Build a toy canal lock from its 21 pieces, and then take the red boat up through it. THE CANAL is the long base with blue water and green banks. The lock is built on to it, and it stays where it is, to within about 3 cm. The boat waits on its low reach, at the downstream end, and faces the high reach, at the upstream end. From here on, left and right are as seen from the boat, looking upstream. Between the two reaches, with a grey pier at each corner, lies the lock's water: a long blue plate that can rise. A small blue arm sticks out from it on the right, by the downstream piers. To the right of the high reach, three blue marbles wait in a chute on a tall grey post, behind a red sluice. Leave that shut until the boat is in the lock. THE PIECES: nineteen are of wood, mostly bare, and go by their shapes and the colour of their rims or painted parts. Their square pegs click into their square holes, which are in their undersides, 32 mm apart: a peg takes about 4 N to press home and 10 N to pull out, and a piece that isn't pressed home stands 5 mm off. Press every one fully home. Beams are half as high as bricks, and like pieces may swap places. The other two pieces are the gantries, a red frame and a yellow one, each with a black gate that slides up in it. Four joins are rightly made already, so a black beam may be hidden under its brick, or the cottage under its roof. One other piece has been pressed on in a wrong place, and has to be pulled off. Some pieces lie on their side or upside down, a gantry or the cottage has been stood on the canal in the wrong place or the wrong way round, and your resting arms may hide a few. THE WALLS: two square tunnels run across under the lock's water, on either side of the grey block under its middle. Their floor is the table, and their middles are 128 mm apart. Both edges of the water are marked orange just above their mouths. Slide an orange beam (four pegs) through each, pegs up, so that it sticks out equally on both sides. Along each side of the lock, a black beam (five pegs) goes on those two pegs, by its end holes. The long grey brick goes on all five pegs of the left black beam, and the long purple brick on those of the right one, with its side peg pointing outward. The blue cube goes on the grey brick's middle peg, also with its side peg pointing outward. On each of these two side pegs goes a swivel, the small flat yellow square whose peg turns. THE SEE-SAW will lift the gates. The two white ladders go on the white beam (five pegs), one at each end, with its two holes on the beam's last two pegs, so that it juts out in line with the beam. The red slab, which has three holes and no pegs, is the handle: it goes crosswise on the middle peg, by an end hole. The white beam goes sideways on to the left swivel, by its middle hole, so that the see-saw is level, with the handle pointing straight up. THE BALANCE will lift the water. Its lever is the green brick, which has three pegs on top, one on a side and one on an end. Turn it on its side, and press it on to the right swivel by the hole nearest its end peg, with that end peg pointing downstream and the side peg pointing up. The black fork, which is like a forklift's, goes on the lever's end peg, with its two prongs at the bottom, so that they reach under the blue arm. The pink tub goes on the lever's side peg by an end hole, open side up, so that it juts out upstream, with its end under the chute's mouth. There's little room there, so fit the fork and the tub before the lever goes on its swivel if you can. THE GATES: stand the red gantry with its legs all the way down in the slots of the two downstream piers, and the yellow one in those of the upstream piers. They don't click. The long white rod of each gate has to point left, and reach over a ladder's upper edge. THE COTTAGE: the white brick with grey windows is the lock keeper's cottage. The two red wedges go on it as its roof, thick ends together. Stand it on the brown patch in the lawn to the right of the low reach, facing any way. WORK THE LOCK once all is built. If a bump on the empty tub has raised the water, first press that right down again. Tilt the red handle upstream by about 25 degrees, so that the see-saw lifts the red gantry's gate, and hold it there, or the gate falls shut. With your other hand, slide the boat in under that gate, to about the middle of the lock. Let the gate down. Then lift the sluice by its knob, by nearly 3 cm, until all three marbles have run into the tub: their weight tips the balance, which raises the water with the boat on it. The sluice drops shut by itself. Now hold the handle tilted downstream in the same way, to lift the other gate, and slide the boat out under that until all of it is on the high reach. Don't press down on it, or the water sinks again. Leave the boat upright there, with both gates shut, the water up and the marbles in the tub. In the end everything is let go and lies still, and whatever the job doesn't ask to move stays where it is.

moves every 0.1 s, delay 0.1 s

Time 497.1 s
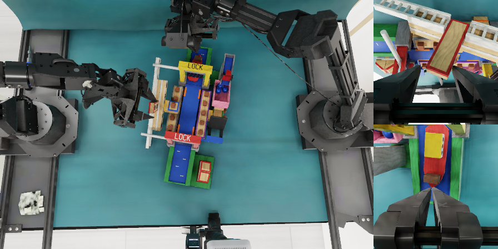C577 R515671348519595475406525522000 L479664299551585490517501598043

R497489481512495507500
R499493482510496507500
R502501489507498504500
R503509495503499502500
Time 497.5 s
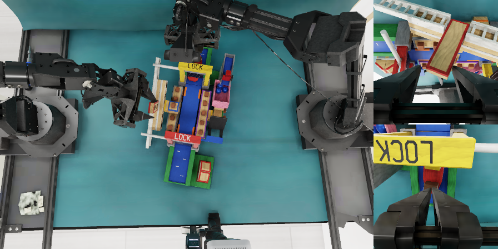C577 R513669342512598487403515520000 L479664299551585490517501598043

R503509499
R503504499
R502500499
R502498499
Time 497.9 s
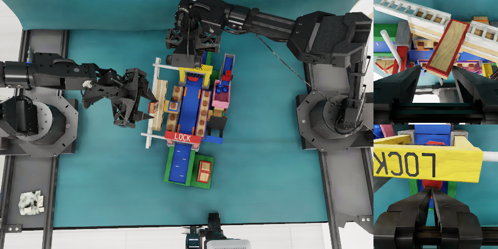C577 R514672342512598487403515520000 L479664299551585490517501598043

R502498499
R502498499
hold
hold
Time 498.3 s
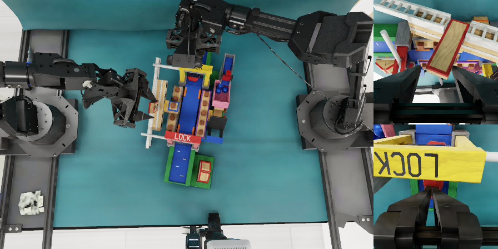C577 R514671342512599488403514520000 L479664299551585490517501598043

hold
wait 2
R500506499501500500500
R500511497502500499500
R500514496
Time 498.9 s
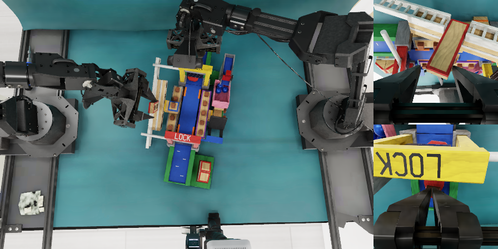C577 R514673342512599489403514520000 L479664299551585490517501598043

R501516496
R502516497
R502514499
R501510499
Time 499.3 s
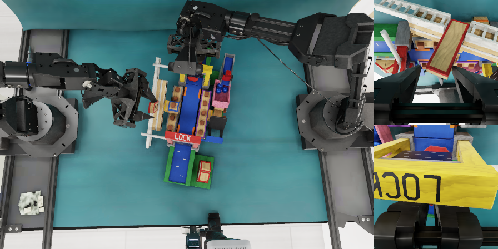C577 R515677341512599490403514519000 L479664299551585490517501598043

R501507500
R501505499
R501505500
R501504500
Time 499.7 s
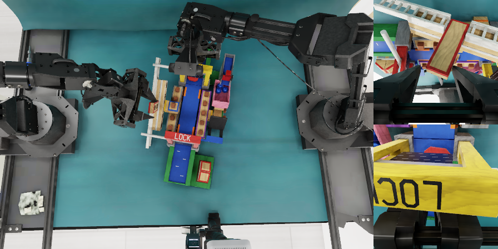C577 R515677341512599490403514520000 L479664299551585490517501598043

R500504500
R500503500
R500503500
R500503500
R500503500
R500502500
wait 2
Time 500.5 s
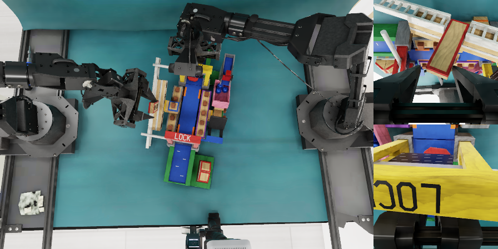C577 R515678341513599490403514520000 L479664299551585490517501598043

hold
R501500506
R502501511
R503499517
R503498521
R504498522
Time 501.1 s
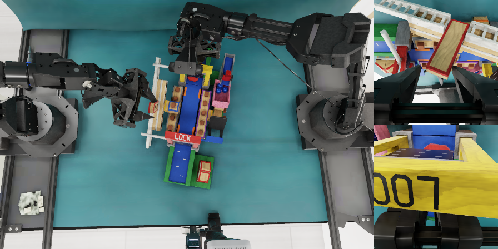C577 R515679343513599490403515519000 L479664299551585490517501598043

R504499519
R502499512
R501498507
R501498504
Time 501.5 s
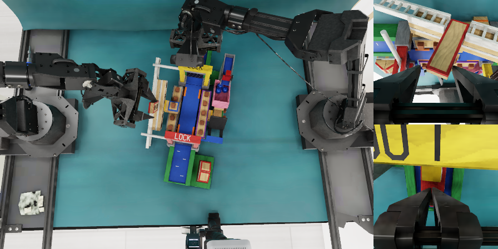C577 R516679347513599490403515520000 L479664299551585490517501598043

R500499504
R500498504
R501498504
R501499504
R500499503
hold
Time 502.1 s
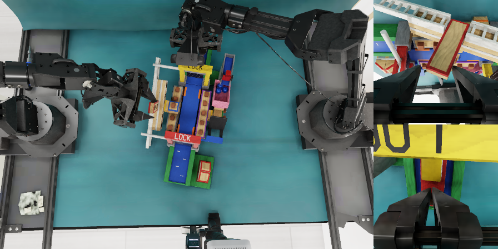C577 R516678348513599490403515520000 L479664299551585490517501598043

hold
hold
R499495497
R498490495
R496481496
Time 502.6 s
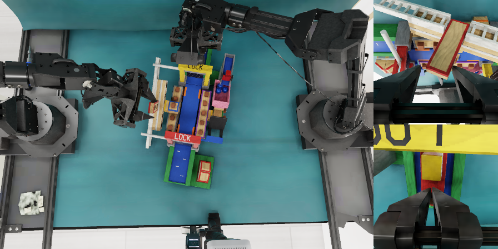C577 R517678348513599490403515520000 L479664299551585490517501598043

R495473499
R496478499
R497487498
R498493497
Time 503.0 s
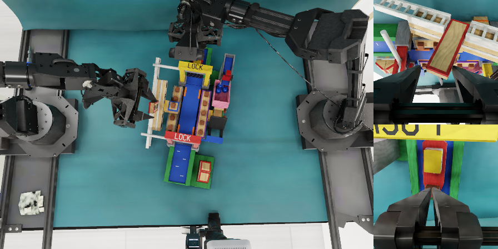C577 R516672349514598489403516520000 L479664299551585490517501598043

R498494497
R498495497
R498494497
R498495497
R498495498
R498495498
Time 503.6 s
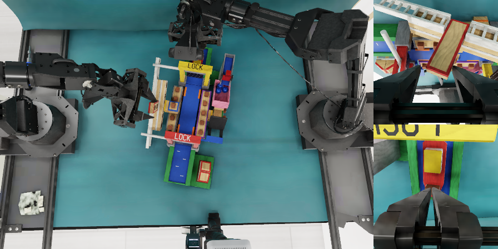C577 R516672348514598489403516520000 L479664299551585490517501598043

R499496498
R500498500
hold
hold
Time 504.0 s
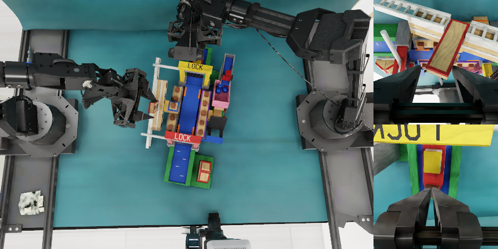C577 R515671348513599490403515520000 L479664299551585490517501598043

hold
L501500505
L502500510
L503500514
L504499517
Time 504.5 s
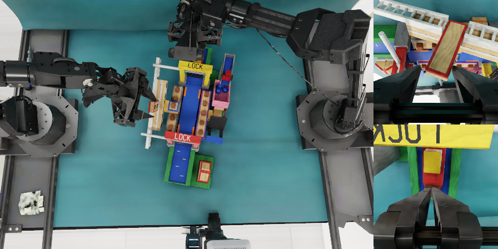C577 R515671348513599490403515520000 L479664301551586490518501598043

L505497517
L505497516
L505497511
L504496508
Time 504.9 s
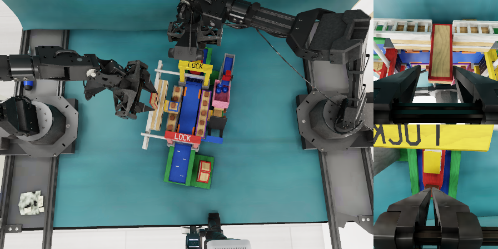C577 R515671348513599490403515520000 L479665306550586489518502598043

L504496504
L504496504
L504496504
L504496504
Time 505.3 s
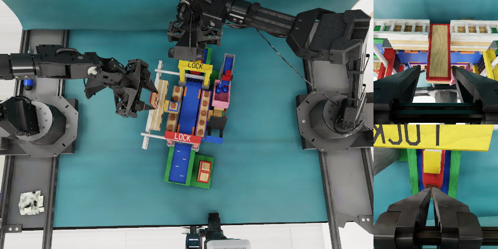C577 R515671348513599490403515520000 L480664306551586489518502598043

L502497503
L501498502
hold
hold
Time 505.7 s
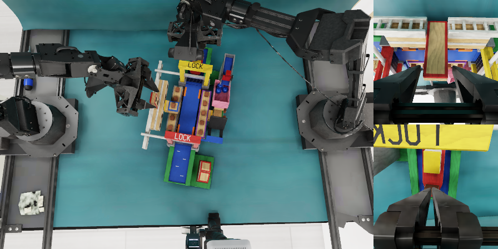C577 R515671348513599490403515520000 L480664307551585490518501598043

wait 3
R499489501 L495491501
R497478502 L489481501
R496466503500500500540 L488468502500500500520
R496460502500500501540 L489461502500499499520
R497465502500500500540 L492463501500499499512
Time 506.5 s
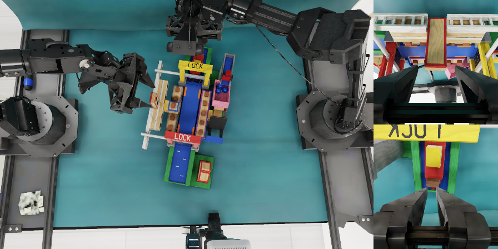C577 R515661348513599490403515519030 L477656307550586489518501598060

R497470502500500500534 L494468501
R498484502500500500521 L497481501
R499498501500500499509 L498490501
R499505501 L499496500
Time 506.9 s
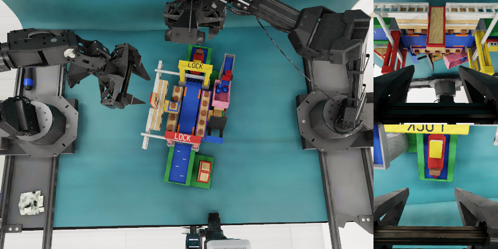C577 R514652348512599490403513519064 L475649307550586489519501598061

R499506501 L499497500
R499506501 L500497500
R499506502 L500497500
R499506501 L500498500
R499505501
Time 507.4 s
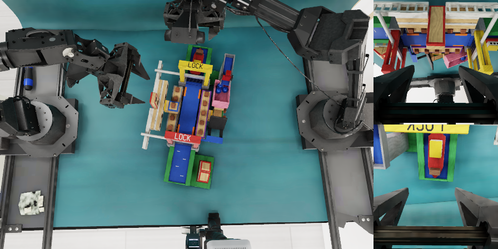C577 R514653349513599490403514519064 L475648307551586490518501598061

R499503500
R500502500
hold
hold
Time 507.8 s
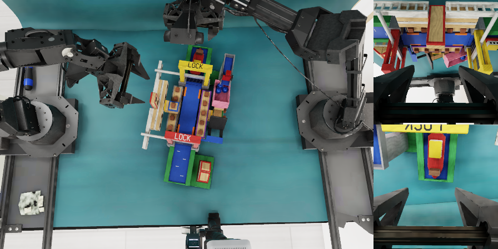C577 R514654349513599490403515519064 L475648307551585490518501598061

hold
hold
hold
hold
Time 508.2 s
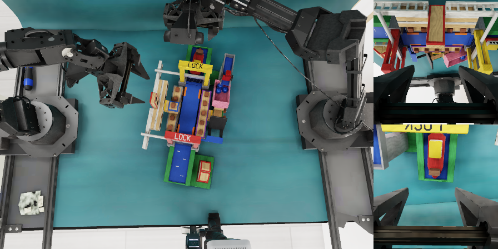C577 R514654349513599490403515519064 L475648307551585490518501598061

hold
hold
hold
hold
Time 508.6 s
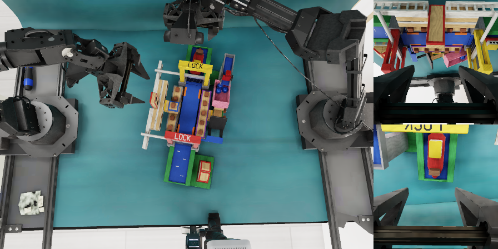C577 R514654349513599490403515519064 L475648307551585490518501598061

hold
hold
hold
hold
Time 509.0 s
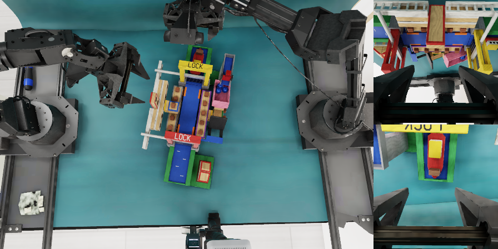C577 R514654349513599490403515519064 L475648307551585490518501598061

done
